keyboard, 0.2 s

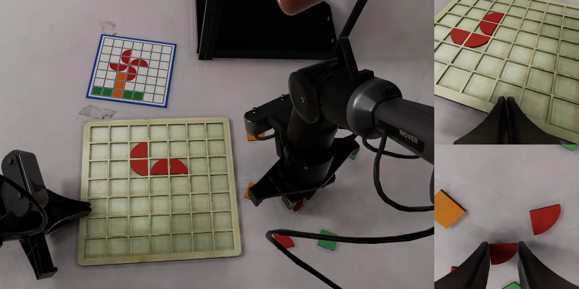R 181 680 275, 8 99 -11, 87 -2 49, 23. L -121 687 242, 77 55 32, 40 -2 -92, 0. Camera 702, 9 89 45, 100 -10 0

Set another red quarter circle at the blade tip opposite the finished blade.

R> a26 r7 s1 i2 e3 x11
